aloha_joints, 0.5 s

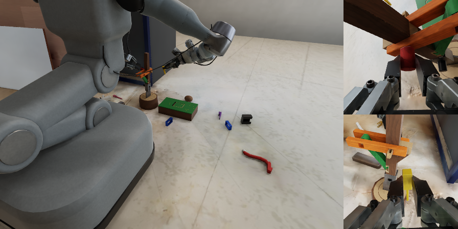R joints -23 39 -32 75 32 19 -62, 442 -105 288, -2 88 -48, 98 11 16, 12. L joints -21 -38 108 -107 -14 -3 -15, 413 42 264, 40 -73 -55, -74 10 -67, 18. Camera -670 -640 755, 76 33 -56, 40 -92 0
[-0.364, -0.665, 1.883, -1.870, -0.247, -0.053, -0.262, 0.17, -0.405, 0.679, -0.556, 1.317, 0.562, 0.332, -1.086, 0.11]

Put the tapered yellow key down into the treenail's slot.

[-0.364, -0.665, 1.883, -1.870, -0.247, -0.053, -0.262, 0.00, -0.606, 0.664, -0.451, 1.509, 0.773, 0.237, -0.929, 0.00]
